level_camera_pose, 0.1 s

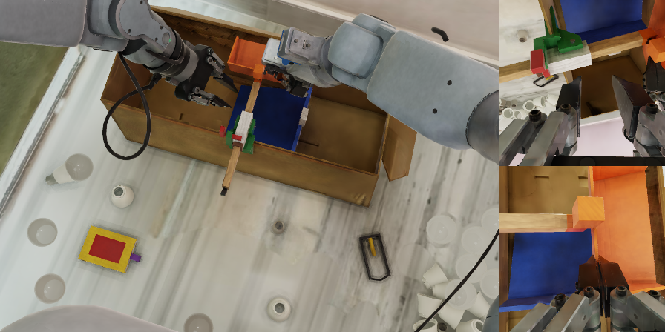R 53 984 485, -35 88 31, 26 -23 94, 2. L -32 918 412, 53 85 -4, 37 -19 91, 27. Camera 1211, 0 95 30, 100 0 0
R513746371465588531526477594002 L492730353553585496537481591027

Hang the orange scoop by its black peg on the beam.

R513748371464588531527478594000 L492730353553585496536482591028
